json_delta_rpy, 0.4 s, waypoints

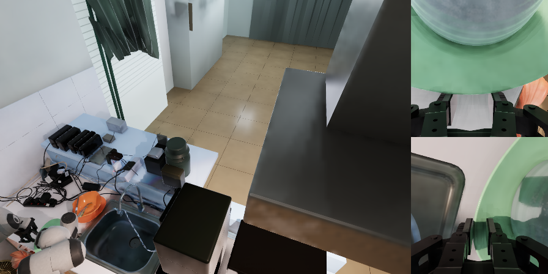R 372 267 76, -3 40 -92, -26 88 39, 14. L 290 490 59, 10 -19 -98, -92 -40 -2, 32. Camera 64 -785 1512, 70 28 -66, 37 -93 0

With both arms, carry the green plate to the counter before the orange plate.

{"right": {"position": {"x": -12.5, "y": 39.1, "z": 1.8}, "rotation": {"roll": 1.0, "pitch": 0.3, "yaw": 1.9}, "grip": 0.00}, "left": {"position": {"x": 14.2, "y": -19.2, "z": 0.5}, "rotation": {"roll": -4.1, "pitch": 0.7, "yaw": -1.0}}}
